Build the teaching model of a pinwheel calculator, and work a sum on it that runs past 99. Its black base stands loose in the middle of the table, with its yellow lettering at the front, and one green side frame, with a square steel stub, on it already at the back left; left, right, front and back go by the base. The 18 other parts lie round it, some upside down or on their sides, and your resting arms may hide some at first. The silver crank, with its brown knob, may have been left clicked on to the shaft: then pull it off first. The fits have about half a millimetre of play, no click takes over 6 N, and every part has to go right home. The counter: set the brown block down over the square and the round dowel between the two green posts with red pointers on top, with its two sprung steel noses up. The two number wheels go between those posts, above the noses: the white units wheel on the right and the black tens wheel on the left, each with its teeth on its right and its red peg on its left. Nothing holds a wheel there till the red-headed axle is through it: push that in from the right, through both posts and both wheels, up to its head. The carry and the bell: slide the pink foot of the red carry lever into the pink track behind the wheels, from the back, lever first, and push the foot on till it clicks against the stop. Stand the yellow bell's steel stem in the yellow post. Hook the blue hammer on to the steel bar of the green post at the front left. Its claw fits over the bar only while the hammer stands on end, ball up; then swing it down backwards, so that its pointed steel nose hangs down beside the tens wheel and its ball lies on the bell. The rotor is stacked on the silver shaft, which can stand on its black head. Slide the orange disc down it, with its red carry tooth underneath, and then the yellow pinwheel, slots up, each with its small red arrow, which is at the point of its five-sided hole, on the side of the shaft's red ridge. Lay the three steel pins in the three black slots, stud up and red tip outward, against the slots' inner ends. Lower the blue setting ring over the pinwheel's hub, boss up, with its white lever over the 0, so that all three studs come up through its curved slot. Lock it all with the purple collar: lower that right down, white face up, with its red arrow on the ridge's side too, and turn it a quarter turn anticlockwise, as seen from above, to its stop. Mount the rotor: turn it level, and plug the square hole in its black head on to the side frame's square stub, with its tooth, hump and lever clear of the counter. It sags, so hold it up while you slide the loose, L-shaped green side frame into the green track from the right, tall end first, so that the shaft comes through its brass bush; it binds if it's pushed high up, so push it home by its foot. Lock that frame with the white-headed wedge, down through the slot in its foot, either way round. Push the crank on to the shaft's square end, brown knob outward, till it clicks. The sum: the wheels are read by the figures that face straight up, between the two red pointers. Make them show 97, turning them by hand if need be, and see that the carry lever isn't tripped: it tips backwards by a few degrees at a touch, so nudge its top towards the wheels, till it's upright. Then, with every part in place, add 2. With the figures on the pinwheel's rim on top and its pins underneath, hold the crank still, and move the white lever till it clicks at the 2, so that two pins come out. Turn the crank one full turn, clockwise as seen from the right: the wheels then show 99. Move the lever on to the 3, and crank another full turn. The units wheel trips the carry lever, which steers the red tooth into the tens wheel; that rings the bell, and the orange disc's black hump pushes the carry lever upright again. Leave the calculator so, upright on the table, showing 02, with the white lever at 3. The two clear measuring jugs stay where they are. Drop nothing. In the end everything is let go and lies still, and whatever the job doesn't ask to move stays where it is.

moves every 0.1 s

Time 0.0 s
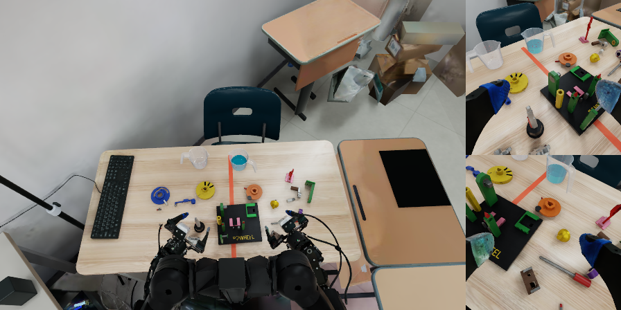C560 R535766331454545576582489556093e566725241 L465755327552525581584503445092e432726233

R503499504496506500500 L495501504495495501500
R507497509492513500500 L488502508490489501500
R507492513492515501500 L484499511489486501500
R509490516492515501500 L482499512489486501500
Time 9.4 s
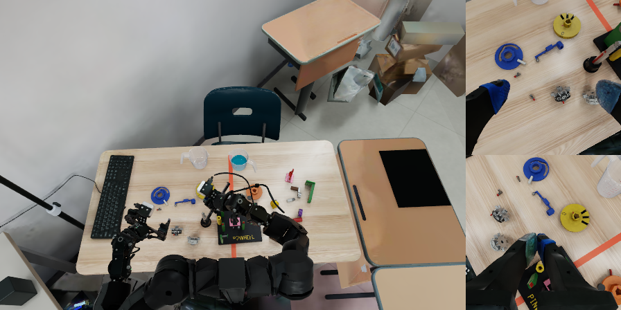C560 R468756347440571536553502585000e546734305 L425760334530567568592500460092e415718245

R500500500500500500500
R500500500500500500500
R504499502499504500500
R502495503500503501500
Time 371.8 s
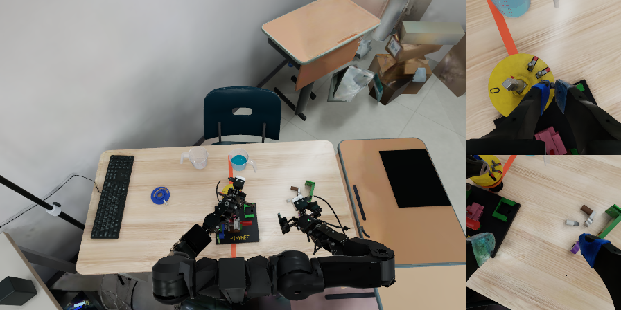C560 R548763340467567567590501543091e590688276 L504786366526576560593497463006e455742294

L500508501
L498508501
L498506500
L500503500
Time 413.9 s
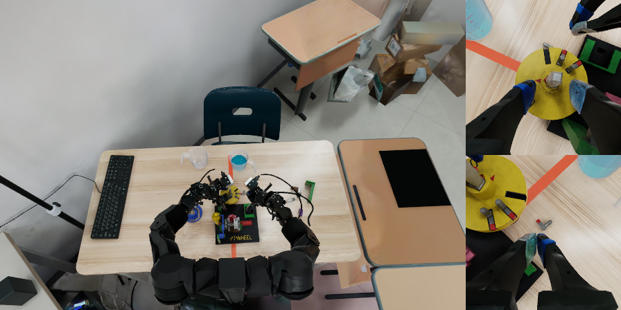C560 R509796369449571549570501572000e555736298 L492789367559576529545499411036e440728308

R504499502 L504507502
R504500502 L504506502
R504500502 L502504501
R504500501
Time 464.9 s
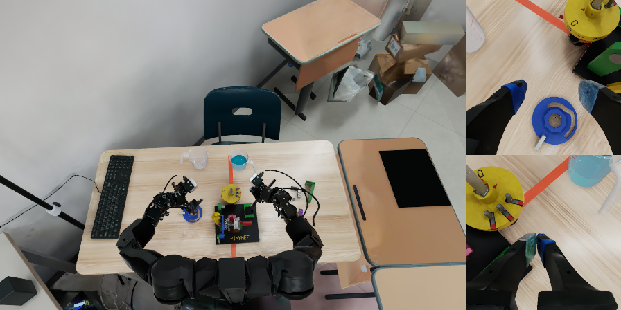C560 R514789371446569548567501574000e558735297 L457784362556571543562499422055e418722293

R507490493 L485511481495499505500
R501485487502499503540e518495489 L488513483495499505500
R499480478502498505540e524494482 L484519480494499507500
R501477474503498503540 L479524474492499508500
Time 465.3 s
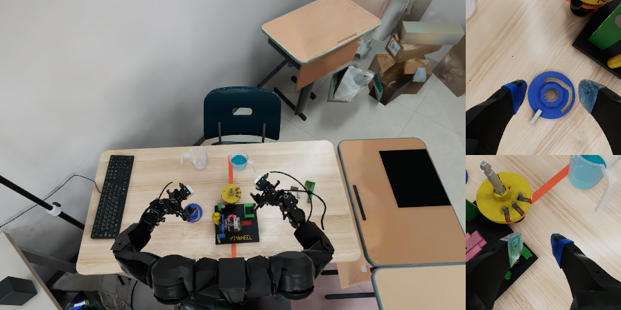C560 R515782365443566549567502575037e565733292 L451789355549578539564499423055e415721290

R498485484502498502540 L485516483495499505500
R494485483502498503540 L493519490496499505500
R492483476503499504532 L496526494495499506500
R491482472503499503516 L498530492494499506500
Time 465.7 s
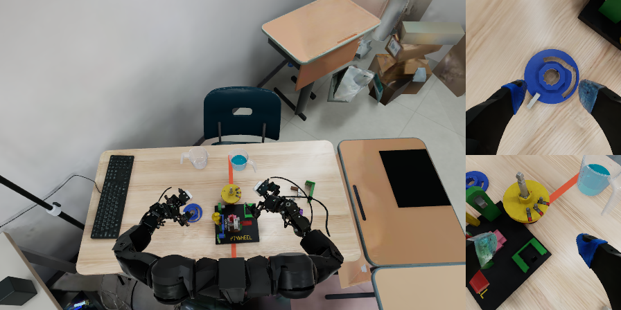C560 R513775357439561551565502576088e571732285 L448797351542583535565499424055e416722289

R493489482501499502505 L498521494496499504500e509512501
R494489487502498503500 L498510496498499502500e505508498
R496491486502499503500 L499502499
R495492485502499502500
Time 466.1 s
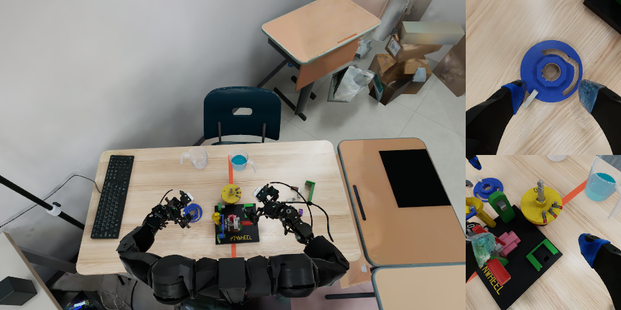C560 R510771351436557552564502577091e573730280 L447801350539585534566500425055e418724289

R495493488502499502500
R497494491
R498496493501500501500
R498496493
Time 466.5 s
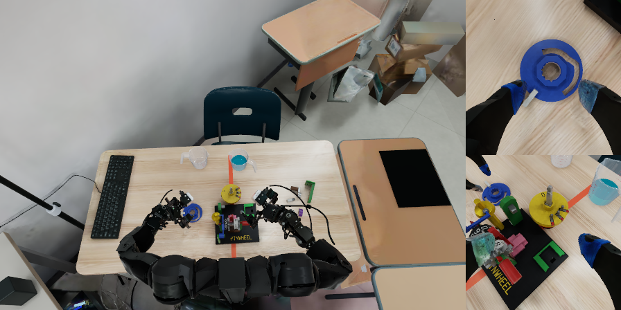C560 R509769348435555552564502577091e575729278 L447801350539586534566499425055e418725289

R498497493501500501500
R498496493
R499497494501499501500
R500498496
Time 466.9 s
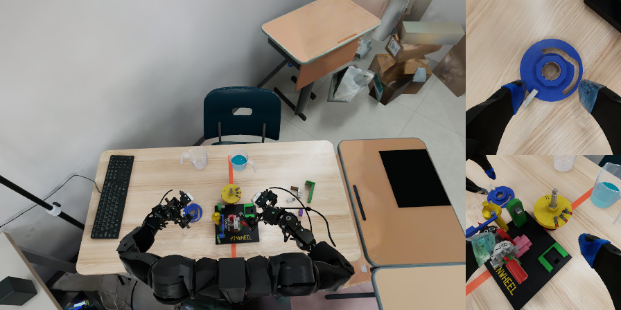C560 R508767346433553553563502577091e576729276 L447801350539586534566499425055e418725289

R501501498
R500501498
R500501498
R499501498
hold
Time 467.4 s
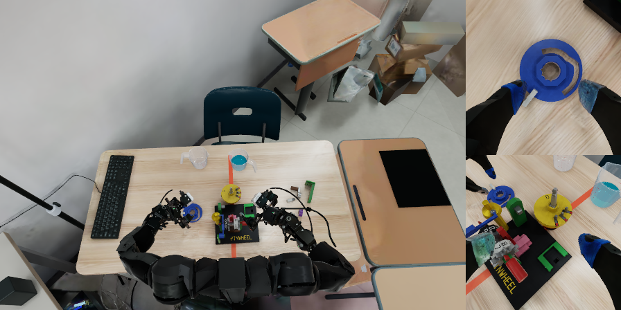C560 R508767346433553553563502577091e576728276 L447801350539586534566499425055e418725289

hold
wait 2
L502505502
L504509504499501500500
L503507503
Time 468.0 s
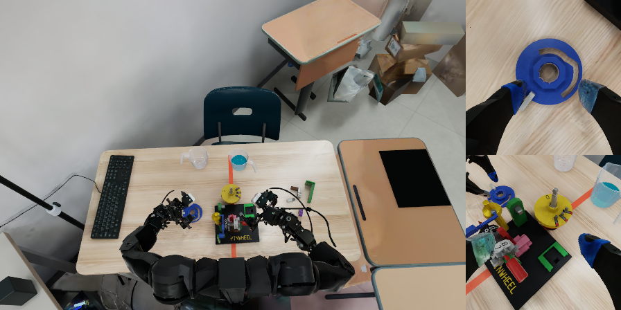C560 R508767346433553553563502578091e576728276 L448804350539586532565498424055e420726290

L502506504
L502506504
L503507504
L502503503
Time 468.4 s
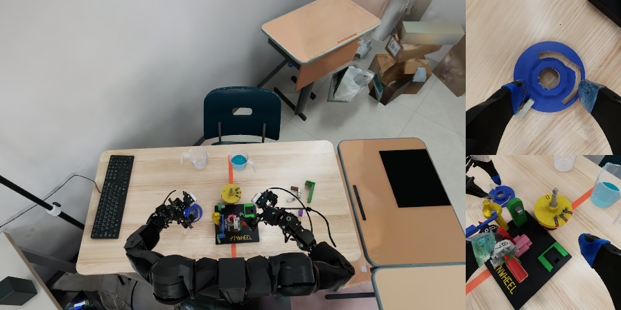C560 R508767346433553553563502578091e576728276 L449806351539586532565498424055e422728292

L501503503
L501504503
L502506503
L502505503
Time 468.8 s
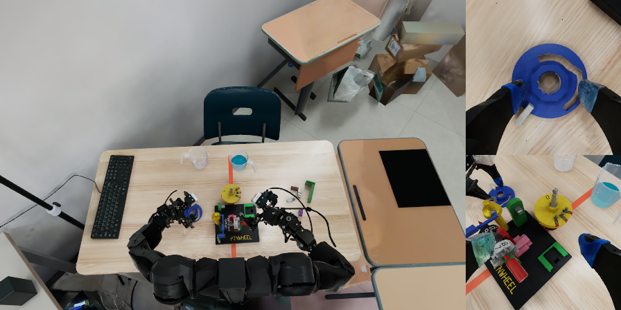C560 R508767346433553553563502578091e576728276 L450808352539586532566498424055e424729293

L500502502
L500500502
L499499502501500500471
L499500501501500500471
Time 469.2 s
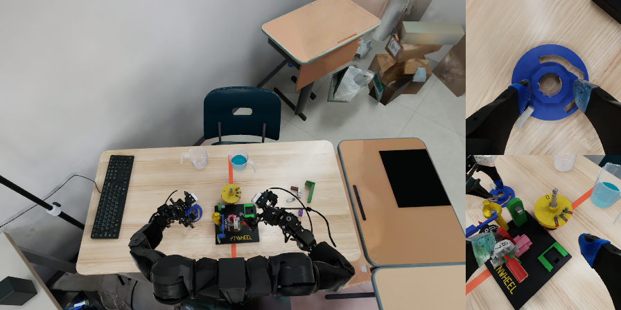C560 R508767346433553553563502578091e576728276 L450809352539586532566498425042e424729294

L500500501501500500483
L499500501500500500488
L500500500500500500488
L499500501500500500488
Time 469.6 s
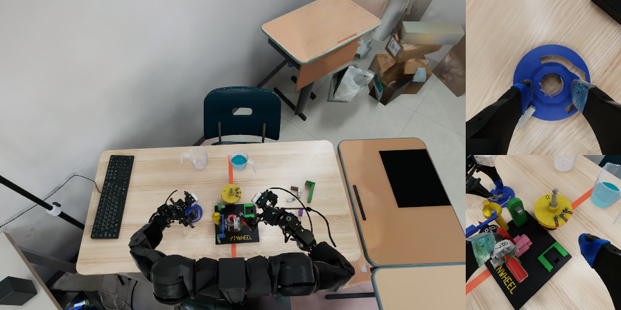C560 R508767346433553553563502578091e576728276 L450808352539586532565498424040e424729294

hold
hold
hold
hold
L501487500
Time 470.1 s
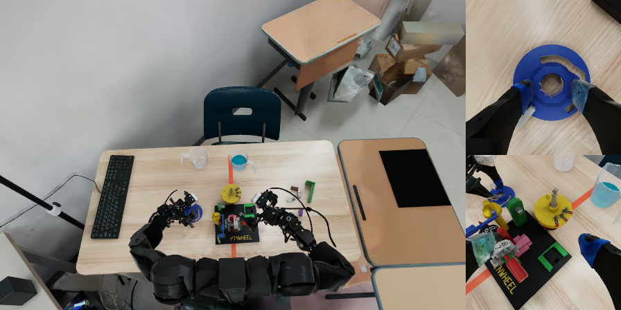C560 R508767346433553553563502578091e576728276 L450808352539586531565498424040e424728294

L501475500
L510459506502505499490
L517450511502509500490
L527446516503511499490
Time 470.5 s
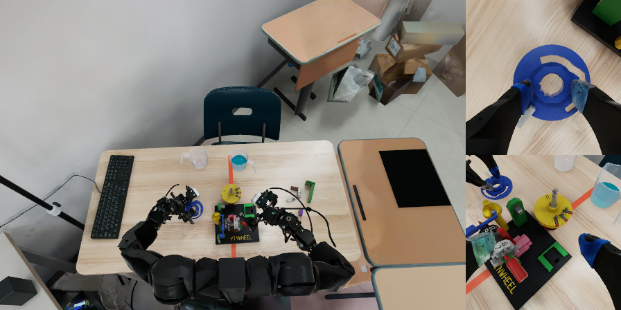C560 R508767346433553553563502578091e576728276 L452797352539587528561498421040e419724292

L530448516503512499490
L533453516502512499490
L535455518502512499490
L542459520502512499490
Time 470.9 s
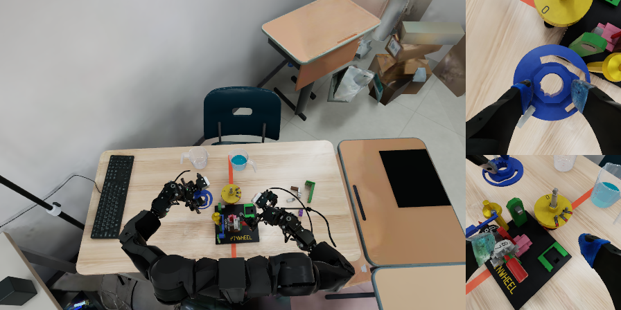C560 R508767346433553553563502578091e576728276 L464779358543587522548498413040e420720298

L545463520502512499490
L541473518502511499490
L534482516502508500490
L527490511501505500490
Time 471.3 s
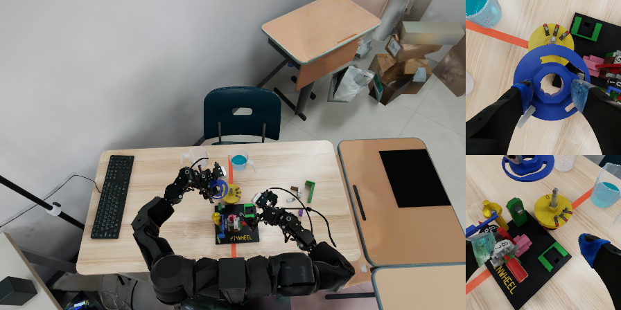C560 R508767346433553553563502578091e576728276 L482768365548586517534500406040e430718309

L524496508500503500490
L519501506
L516502505
L510501504
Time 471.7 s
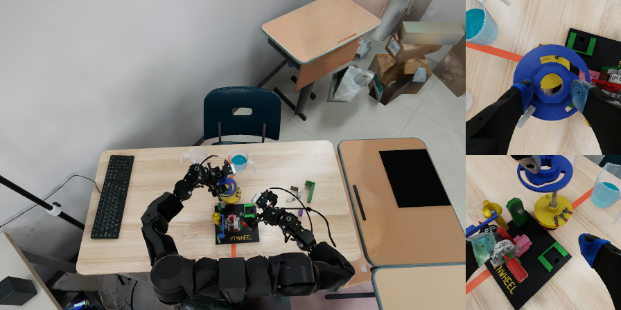C560 R508767346433553553563502578091e576728276 L490768366549586515532498405040e436718313

L506502504
L505504503
L507504503
L508504502
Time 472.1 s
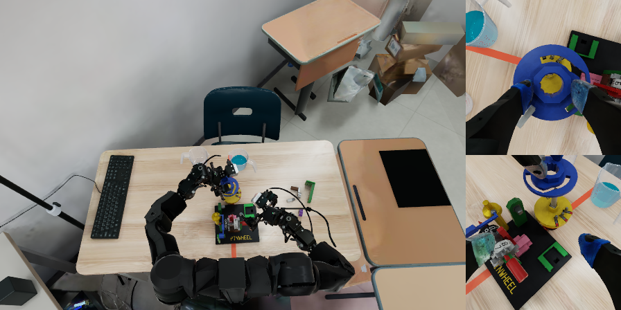C560 R508767346433553553563502578091e576728276 L492770367548587515532499405040e438718314

L507504502
L506504502
L506504502
L504502501
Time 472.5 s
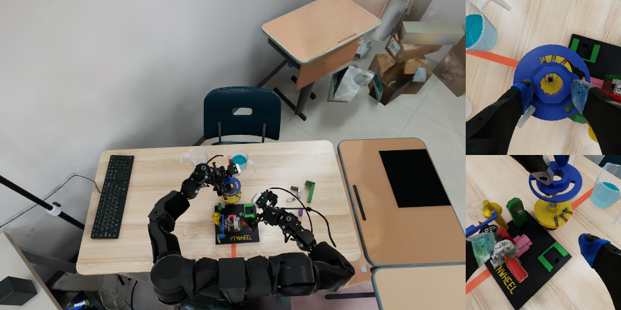C560 R508767346433553553563502578091e576728276 L494771368548587515532499405040e441719315

hold
hold
hold
L500505501
L500511501
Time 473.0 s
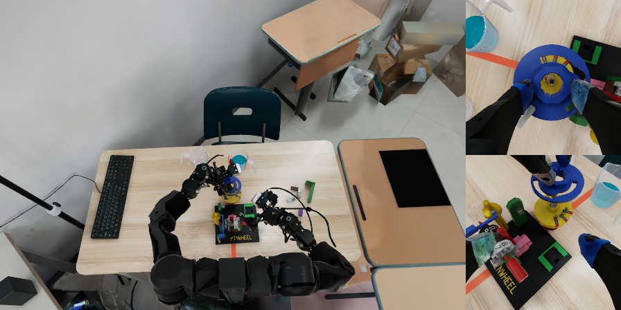C560 R508767346433553553563502578091e576728276 L494772369548586516533500405040e441719315

L500516499
L501517498498501499490
L501516498
L500515499
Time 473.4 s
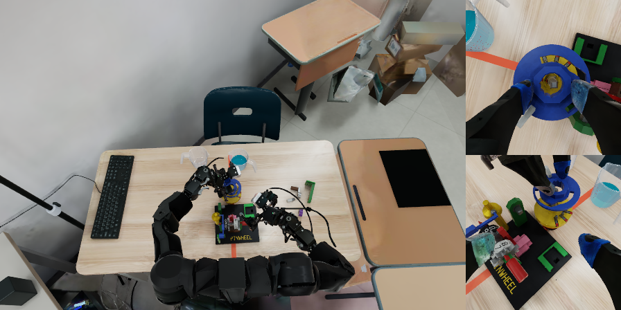C560 R508767346433553553563502578091e576728276 L494778369549586515532499405040e444720315

L500514498
L500512498
L500510498
L500506499
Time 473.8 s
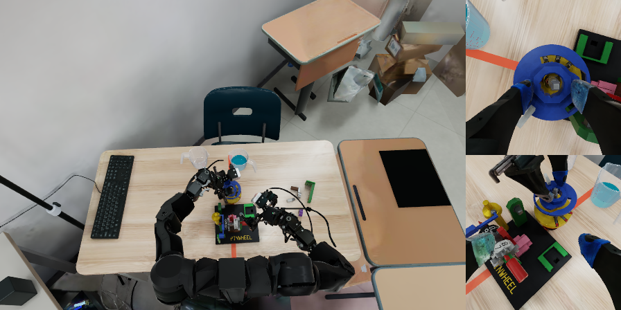C560 R508767346433553553563502578091e576728276 L494782369548586515532499405040e445722314

L501506499
L501507499
L501508498
L500508498
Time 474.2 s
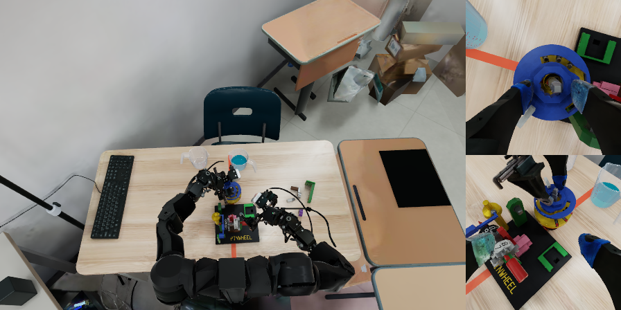C560 R508767346433553553563502578091e576728276 L494784369549586515532499405040e447722315

L501505499
L501502499
hold
hold
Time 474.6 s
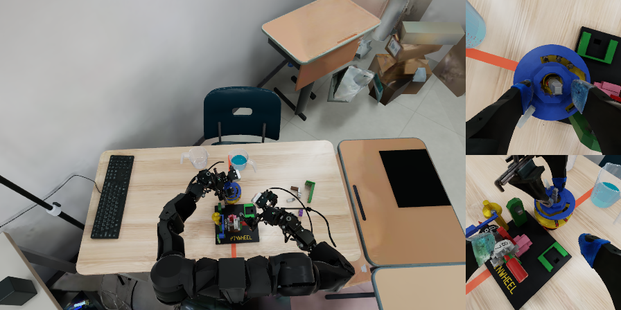C560 R508767346433553553563502578091e576728276 L494785369548586515532498405040e448722315

hold
L501501498
L501502497
L501503497
L501502497
hold
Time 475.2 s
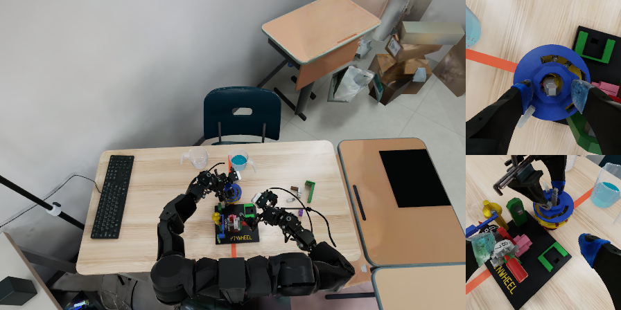C560 R508767346433553553563502578091e576728276 L495786368549586514532498405040e448723314

hold
hold
hold
L499501501
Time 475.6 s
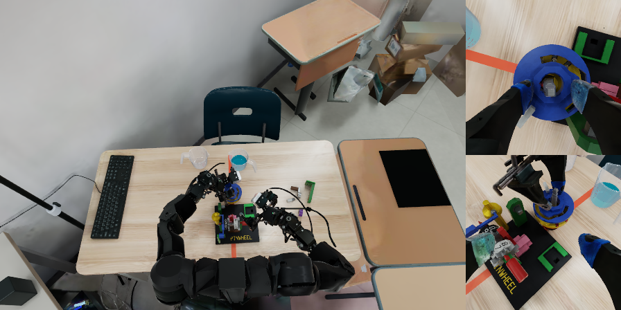C560 R508767346433553553563502578091e576728276 L495786368549586514531498405040e447723314

hold
hold
L498500502
L499500502
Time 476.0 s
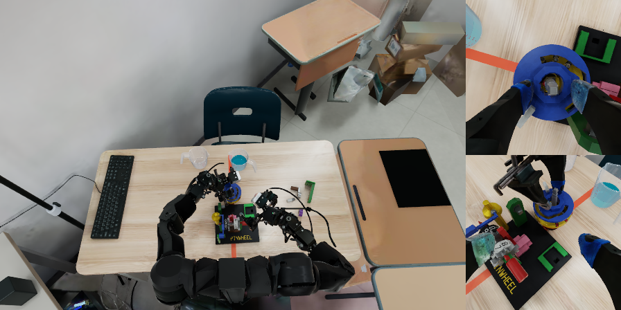C560 R508767346433553553563502578091e576728276 L494786368549586515532498405040e447723314

L499501501
hold
hold
hold
hold
